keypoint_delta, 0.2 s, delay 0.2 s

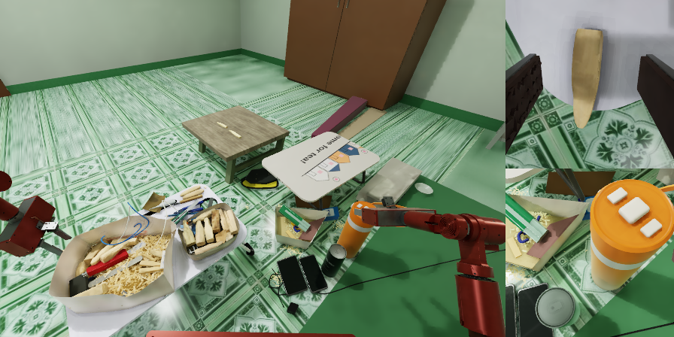R 409 586 482, 0 71 71, 100 -1 1, 94. L -642 680 411, 19 98 9, 26 4 -97, 52. Base. Camera 737, 0 64 77, 100 -1 0

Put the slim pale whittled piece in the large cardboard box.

R500500500500500500500500500 L500525503493500499506500492 B500500500
